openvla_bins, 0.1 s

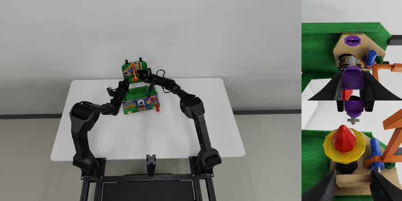R -77 -173 1026, -92 -35 19, 2 -52 -85, 40. L -150 -121 993, 31 -80 51, 0 -54 -84, 23. Camera 991, 1 -50 -87

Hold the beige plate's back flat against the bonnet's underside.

128 128 128 128 128 128 0 128 128 128 128 128 128 0
